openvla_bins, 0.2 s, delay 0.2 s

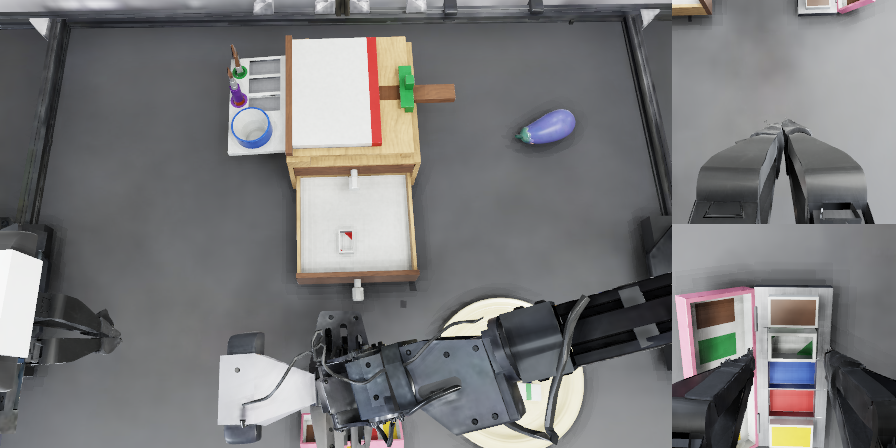R -7 186 605, -19 31 93, -3 -95 31, 39. L -198 97 467, 58 24 78, 1 95 -31, 0. Camera 679, -1 -30 -95

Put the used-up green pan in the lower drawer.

130 130 136 129 130 127 155 128 128 128 128 128 128 0
